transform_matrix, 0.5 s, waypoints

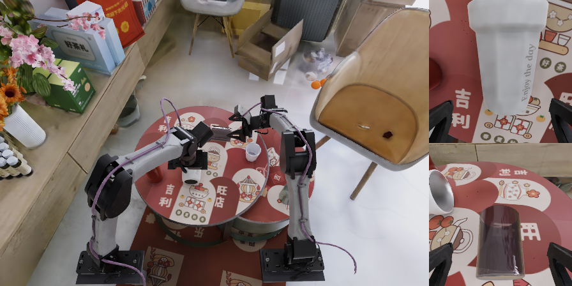R 521 -121 89, 11 91 -41, 99 -14 -4, 87. L 325 52 112, 20 4 -98, 0 -100 -4, 89. Camera -129 -27 975, 54 -2 -84, -1 -100 2
right matrix: 0.093 0.989 0.113 0.521 0.397 -0.141 0.907 -0.121 0.913 -0.039 -0.406 0.089; gripper: 0.087
left matrix: 0.980 -0.001 0.200 0.325 -0.009 -0.999 0.039 0.052 0.200 -0.040 -0.979 0.112; gripper: 0.089

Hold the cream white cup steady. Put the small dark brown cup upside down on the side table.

right matrix: 0.044 0.992 0.116 0.527 0.395 -0.124 0.910 -0.082 0.918 0.006 -0.398 0.036; gripper: 0.089
left matrix: 0.996 -0.008 0.086 0.353 -0.008 -1.000 -0.004 0.045 0.086 0.003 -0.996 0.042
